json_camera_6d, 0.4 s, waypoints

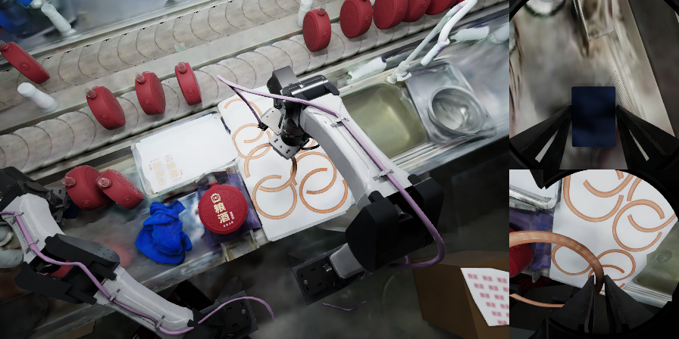R 90 -55 640, 0 29 96, 70 -68 20, 13. L -621 126 745, -43 30 85, -7 -95 30, 61. Camera 764, 0 -29 -96
{"right": {"position": [0.090, -0.055, 0.640], "rotation": [-0.712, -0.672, 0.204, 0.702, -0.682, 0.203], "gripper": 0.013}, "left": {"position": [-0.621, 0.126, 0.745], "rotation": [-0.902, -0.063, -0.428, -0.073, -0.953, 0.295], "gripper": 0.061}}

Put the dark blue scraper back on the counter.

{"right": {"position": [0.090, -0.055, 0.640], "rotation": [-0.708, -0.677, 0.201, 0.706, -0.676, 0.211], "gripper": 0.010}, "left": {"position": [-0.626, 0.114, 0.718], "rotation": [-0.882, -0.060, -0.468, -0.073, -0.963, 0.260], "gripper": 0.058}}
